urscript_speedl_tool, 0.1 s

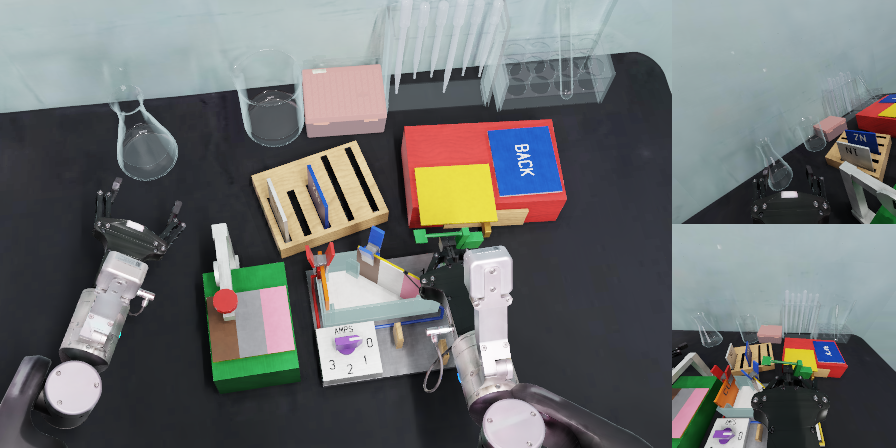R 129 918 399, -15 26 95, 99 0 16, 0. L -236 955 473, 22 8 97, 90 36 -24, 69. Camera 1084, 0 91 42, 100 0 0

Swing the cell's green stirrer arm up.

speedl(in_tool([-0.022, 0.091, 0.007, 0.00, 0.00, 0.00]), a=5) # right
rq_move(255) # right
speedl(in_tool([0.000, 0.000, 0.000, 0.00, 0.00, 0.00]), a=5) # left
rq_move(0) # left
